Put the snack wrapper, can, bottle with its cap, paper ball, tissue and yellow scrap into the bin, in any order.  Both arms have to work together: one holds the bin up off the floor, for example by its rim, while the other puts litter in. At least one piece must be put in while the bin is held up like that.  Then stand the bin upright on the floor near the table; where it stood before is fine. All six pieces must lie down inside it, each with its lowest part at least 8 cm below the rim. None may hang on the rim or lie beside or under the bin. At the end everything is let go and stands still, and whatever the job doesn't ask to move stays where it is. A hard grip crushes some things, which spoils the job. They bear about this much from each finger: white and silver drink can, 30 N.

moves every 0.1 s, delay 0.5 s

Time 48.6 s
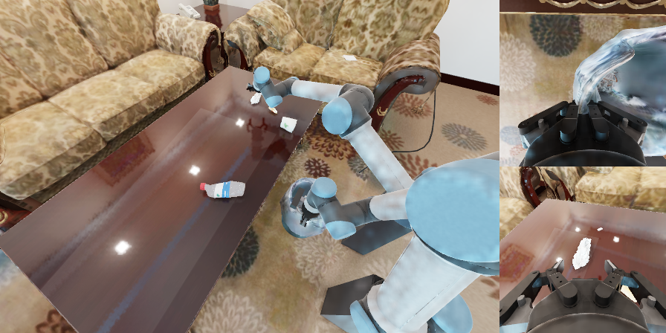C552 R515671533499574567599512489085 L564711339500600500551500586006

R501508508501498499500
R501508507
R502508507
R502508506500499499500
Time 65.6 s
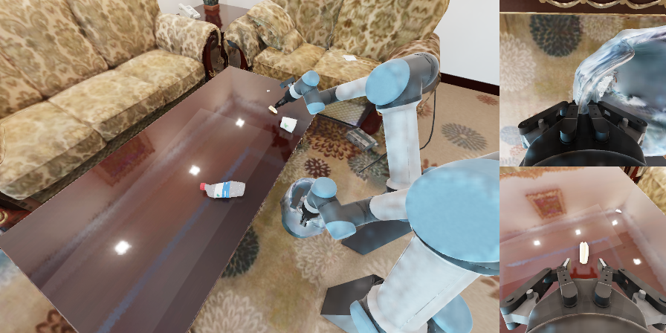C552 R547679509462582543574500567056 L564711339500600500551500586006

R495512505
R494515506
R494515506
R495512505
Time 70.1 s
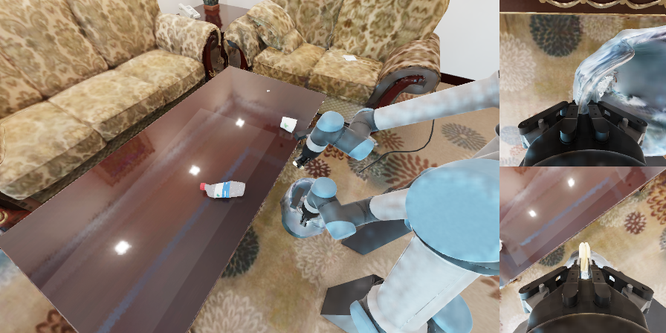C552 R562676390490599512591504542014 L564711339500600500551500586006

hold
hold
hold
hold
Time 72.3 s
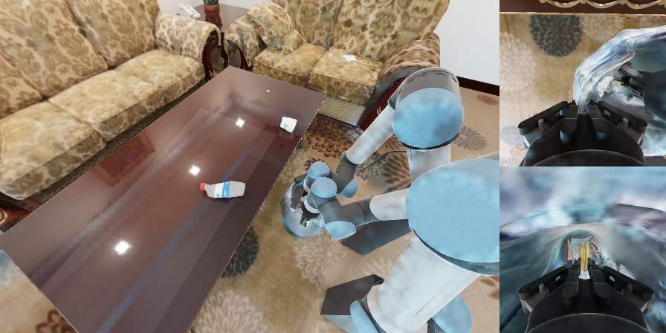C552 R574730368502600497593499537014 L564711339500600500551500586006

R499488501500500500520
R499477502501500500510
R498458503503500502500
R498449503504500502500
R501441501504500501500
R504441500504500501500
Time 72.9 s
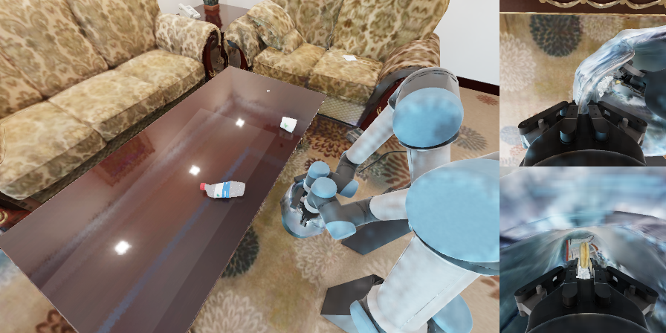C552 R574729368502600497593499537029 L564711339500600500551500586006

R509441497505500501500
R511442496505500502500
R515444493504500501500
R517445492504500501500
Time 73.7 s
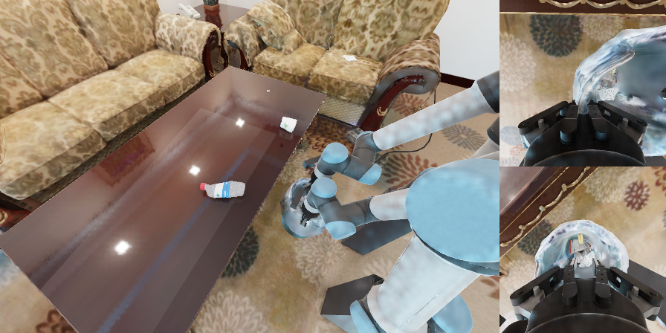C552 R576694369499600506593499536034 L564711339500600500551500586006

R501500500500500500523
R500500500500500500510
hold
hold
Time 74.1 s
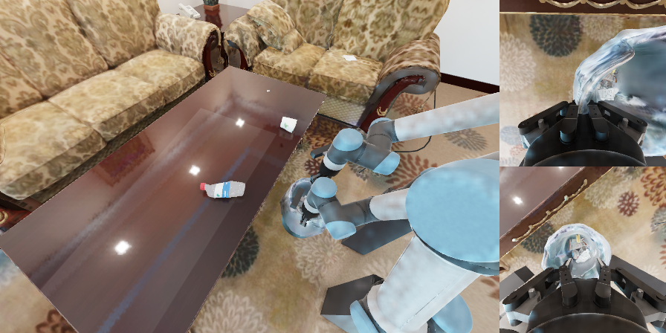C552 R579677370500600508591497541056 L564711339500600500551500586006

hold
hold
R498499503
R491496512500498499500
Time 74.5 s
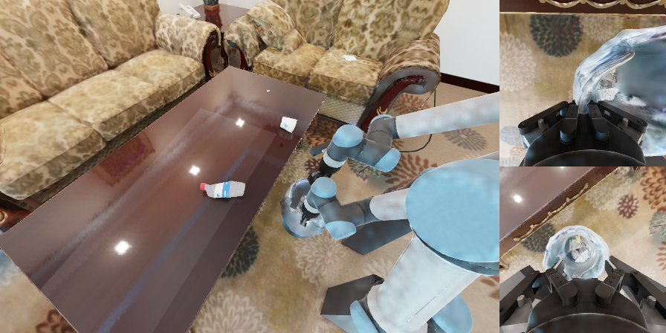C552 R579676371501600508590496543085 L564711339500600500551500586006

R481492525499495497500
R471489540499491496500
R464488554498489495500
R460487567497487494500
R459488578496486493500
R460490587495484493500
R464494594495484493500
R469497599494483493500
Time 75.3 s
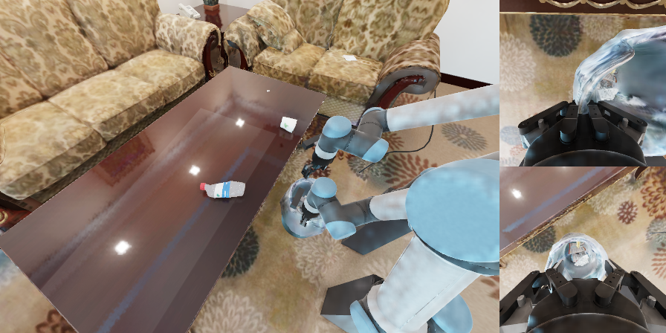C552 R571673380503600507587494549085 L564711339500600500551500586006

R477501601493483493500
R484505600492483494500
R492508596491484495500
R499511589491485496500
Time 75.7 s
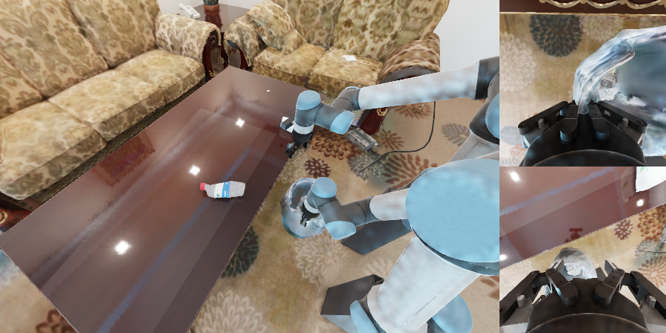C552 R557669408510599504576490564085 L564711339500600500551500586006

R505512580492486496500
R509513569493488497500
R510512556494490498500
R509511542495493498500
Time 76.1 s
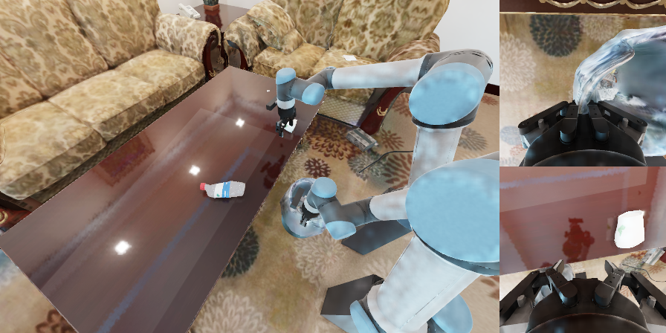C552 R549668444517598498560491580085 L564711339500600500551500586006

R507508526497495499500
R504505512
R502503503
R501502500
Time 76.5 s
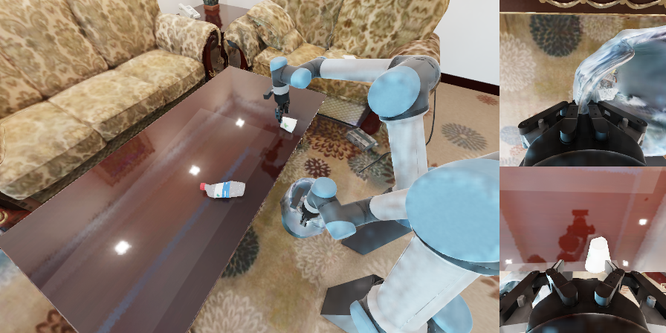C552 R550672472522597492545497589085 L564711339500600500551500586006

R501502500
R501502500
hold
hold
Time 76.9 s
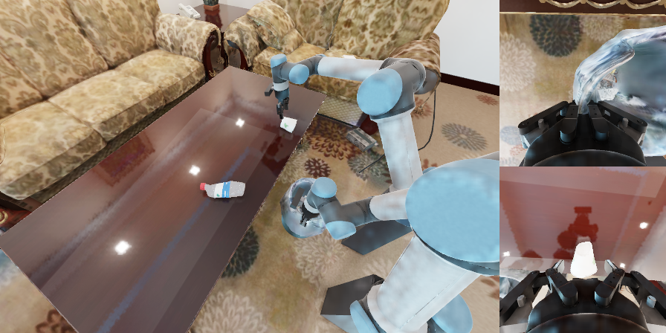C552 R552674481523597490540500592085 L564711339500600500551500586006

hold
R502506499
R503512498499501500500
R504516497
R504517498
R505517497500501499500
R504513498
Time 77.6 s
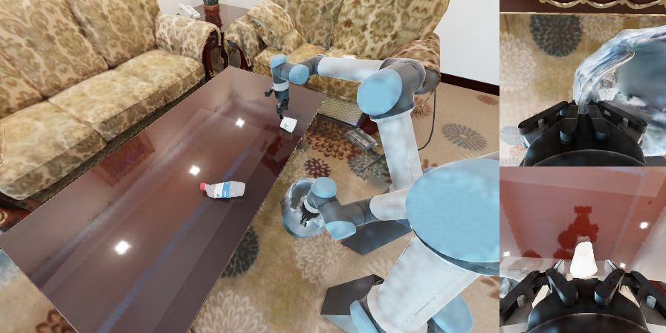C552 R552674481524597490540500592085 L564711339500600500551500586006

R504512498
R503514498
R504517498
R504518498
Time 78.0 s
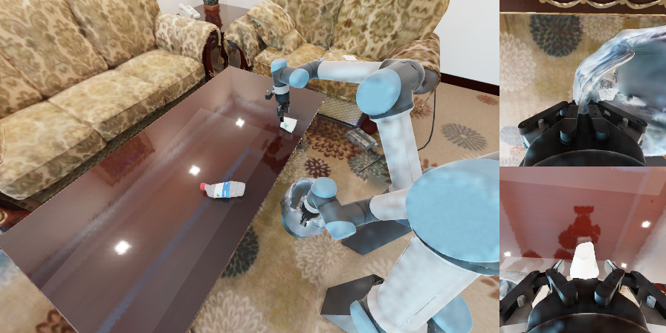C552 R553679480523597489541501591085 L564711339500600500551500586006

R505517498
R504513498
R502507499
R501503500
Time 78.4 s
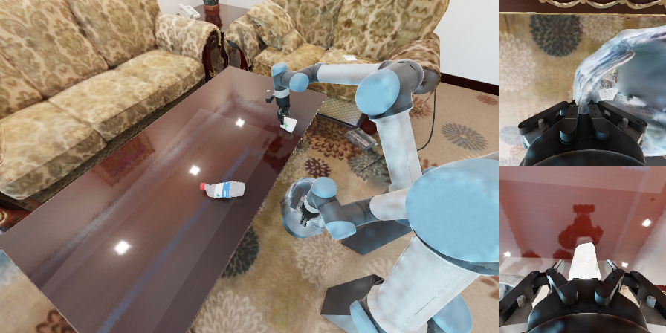C552 R554684479524596489541500591085 L564711339500600500551500586006

R501502500500500500460
R500501500500500500460
R500500500500500500460
R500500500500500500460
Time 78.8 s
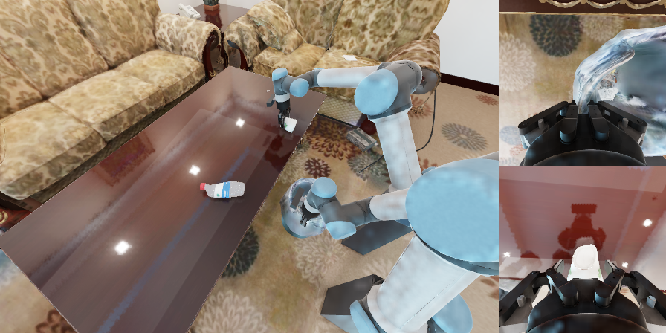C552 R556689478524596489541500591085 L564711339500600500551500586006

R500500500500500500460
R500500500500500500460
R500500500500500500460
hold
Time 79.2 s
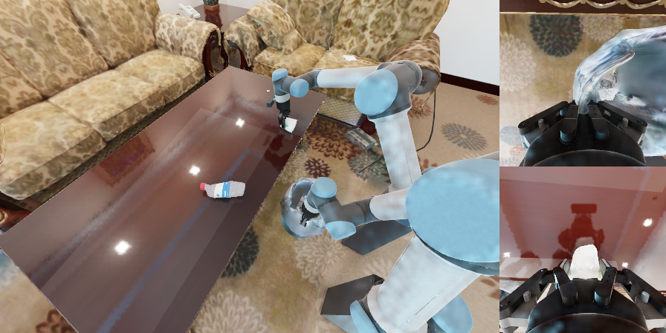C552 R556689478524596489541500591062 L564711339500600500551500586006

hold
hold
hold
R500489499
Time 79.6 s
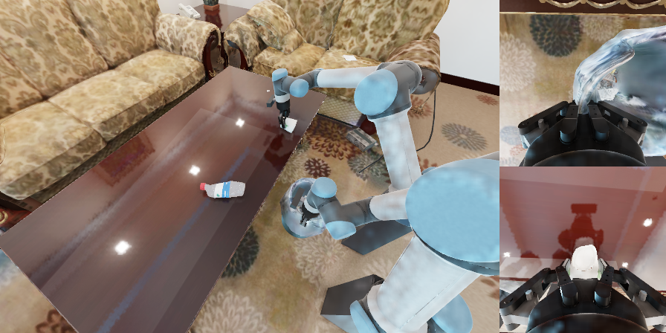C552 R556689478524596489541500591059 L564711339500600500551500586006

R500478497
R499470487502506501490
R497469478504512502490
R498468466506517503490
R499466461506517503490
R499476472504511502490
R498487487502504501490
R498497499
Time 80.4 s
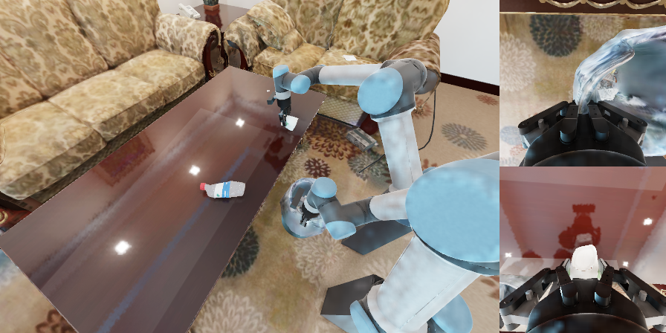C552 R556683476523597488545500589059 L564711339500600500551500586006

R499498499
R498497499
R498497499
R499497500
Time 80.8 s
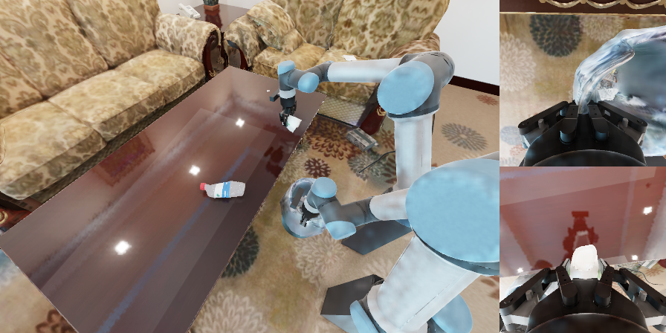C552 R556674465519598490560496580059 L564711339500600500551500586006

R500498500
hold
hold
hold
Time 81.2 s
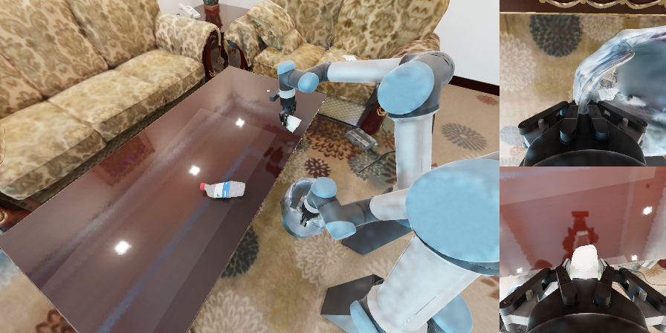C552 R556674465519598490560496580059 L564711339500600500551500586006

hold
R500499499501501501490
R499498493501503501490
R499498485502506501490
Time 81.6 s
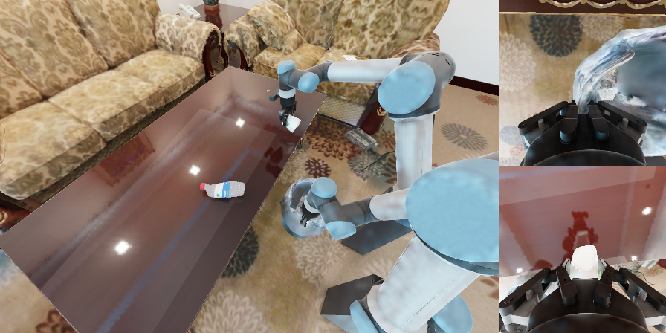C552 R556674465519598491559496580059 L564711339500600500551500586006

R500497476503509501490
R501497469504512502490
R502496462505515502490
R503497455505518503490
R505497449506520503490
R508498444506521504490
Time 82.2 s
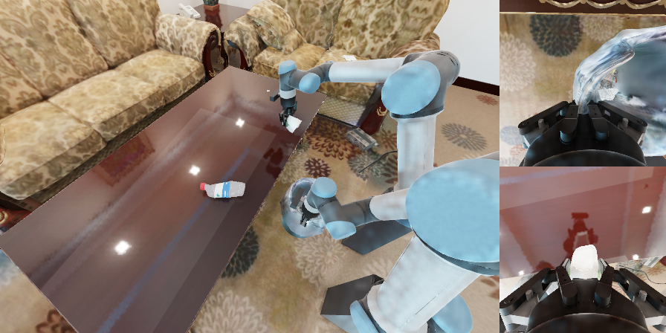C552 R556673462518598492563495577059 L564711339500600500551500586006

R510499440506522505490
R514501437505524505490
R517502435504525506490
R520504435504525506490
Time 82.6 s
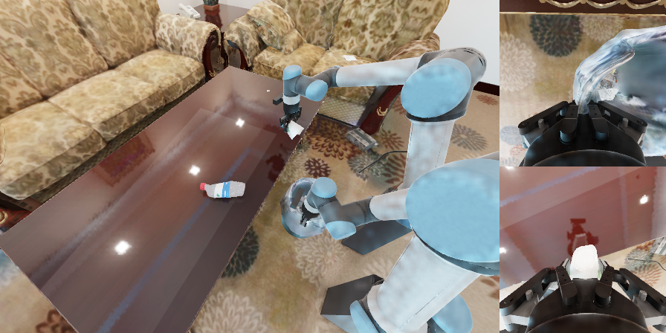C552 R556672448513599495577493563059 L564711339500600500551500586006

R522506435503524507490
R524508436503524506490
R527509438501523506490
R528510441501522506490
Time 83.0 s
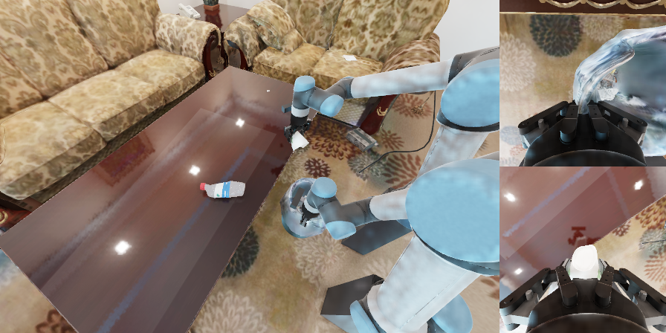C552 R560671427507600499592494539059 L564711339500600500551500586006

R528511446500520506490
R526512451500519506490
R525512457500517505490
R522511463500515505490
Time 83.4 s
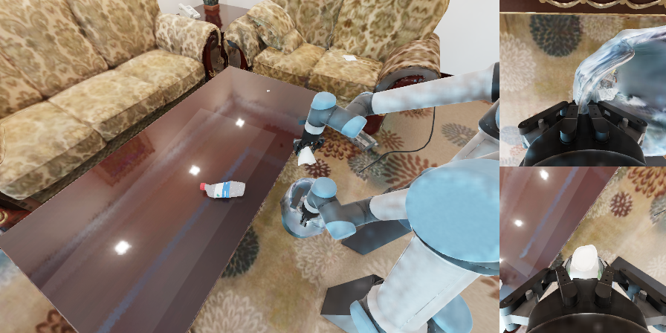C552 R568673403499600502600501509059 L564711339500600500551500586006

R519509470499512504490
R514507478499509503490
R509505486499505501490
R504503493
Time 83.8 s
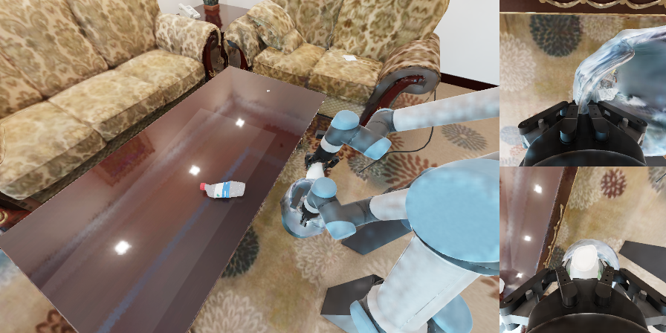C552 R578677385492600504598508484059 L564711339500600500551500586006

R502502498
R501501499
R501502499
hold
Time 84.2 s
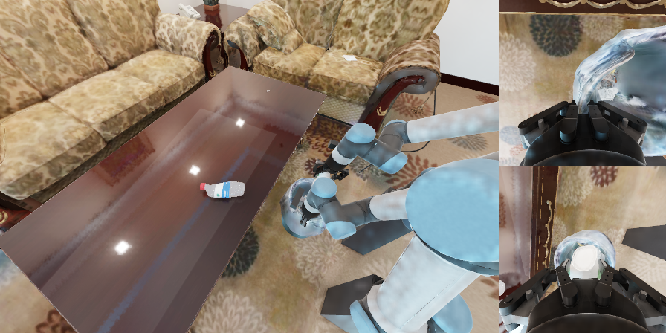C552 R584679374488599505594513470059 L564711339500600500551500586006

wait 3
R499504500
R495513501
R489526501499500499490
R484541500
R482552497498500498490
R483561494498500498490
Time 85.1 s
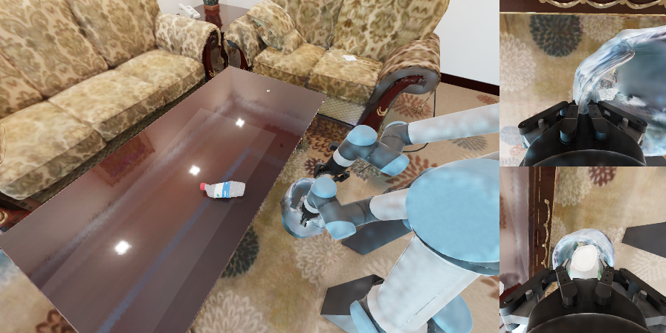C552 R585680373488599505594513469059 L564711339500600500551500586006

R487566491497500498490
R491567488498500498490
R496563486
R500555485499500498490
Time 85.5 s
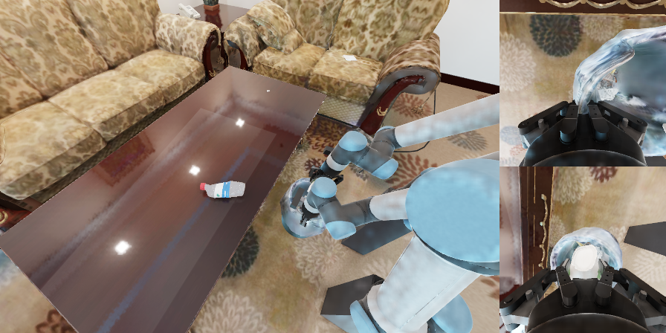C552 R581690374489599504594512469059 L564711339500600500551500586006

R503544487
R502528491
R501513496
R500503499
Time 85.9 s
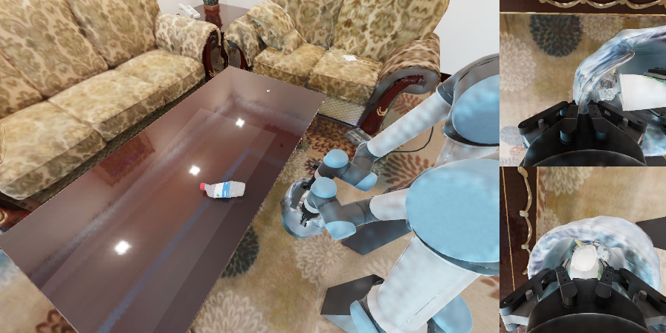C552 R577710371491600501594509468059 L564711339500600500551500586006

hold
hold
hold
R499500500499500500514
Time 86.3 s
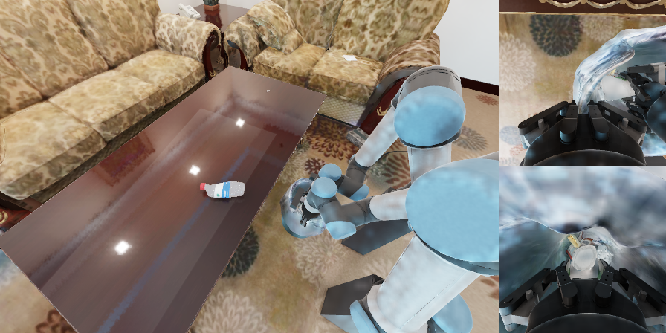C552 R577728366493600500595507468059 L564711339500600500551500586006

R499500500499500500514
R498489503500500500514
R498477507501500500508
R497459512501500501500
R498450515
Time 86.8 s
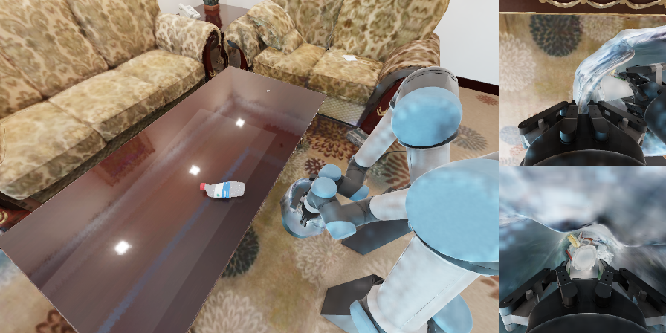C552 R577728366493600500595507468059 L564711339500600500551500586006

R500443515501500502500
R503443513501500502500
R508443510502500503500
R511443508
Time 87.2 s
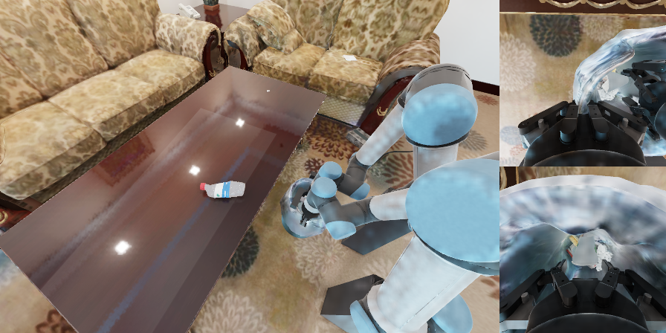C552 R577723367493600500595507468073 L564711339500600500551500586006

R516444506502500502500
R518445505502500502500
R522449514
R523454523
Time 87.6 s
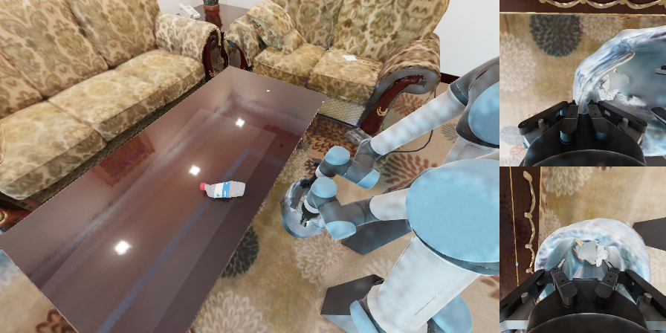C552 R577704372491600501594509469073 L564711339500600500551500586006

R524460534
R523462538
R515476526
R506489512
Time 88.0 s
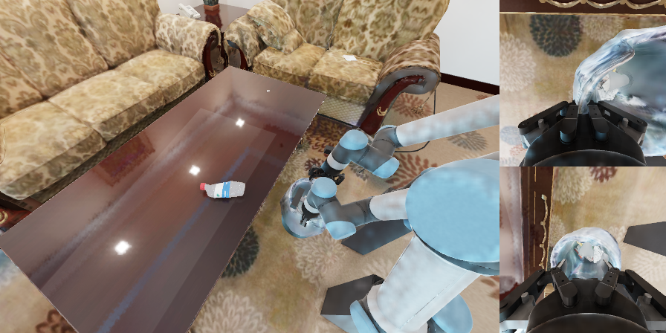C552 R583684374489599504594512469073 L564711339500600500551500586006

hold
hold
hold
hold
